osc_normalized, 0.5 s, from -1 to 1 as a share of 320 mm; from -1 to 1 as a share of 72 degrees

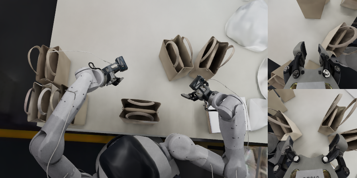R 252 -438 365, 76 33 -56, 40 -92 -1, 126. L 443 -128 400, 7 -64 -77, -100 -5 -5, 40. Camera 114 -61 1510, 20 -9 -97, -41 -91 0

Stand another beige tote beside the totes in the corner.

[0.000, 0.000, 0.000, 0.000, 0.000, 0.000, -1.00, -0.517, -0.106, 0.002, 0.050, 0.028, -0.431, 0.35]
